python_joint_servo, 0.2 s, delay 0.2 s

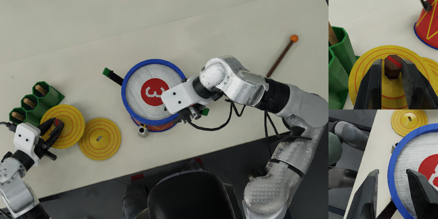R joints -81 -61 52 -17 46 43 68, 235 -28 170, -19 61 -77, 96 28 -1, 31. L joints -9 48 24 6 -23 24 -69, 294 249 100, 64 -65 -42, -69 -72 7, 19. Camera 86 30 932, 21 -5 -98, -24 -97 0
right.servo_j([-1.418, -1.066, 0.912, -0.295, 0.805, 0.756, 1.183])
right.gripper.move(0.031)
left.servo_j([-0.153, 0.839, 0.422, 0.102, -0.403, 0.417, -1.201])
left.gripper.move(0.019)

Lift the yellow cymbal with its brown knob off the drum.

right.gripper.move(0.030)
left.servo_j([0.036, 0.768, 0.570, 0.274, -0.377, 0.121, -1.262])
left.gripper.move(0.000)
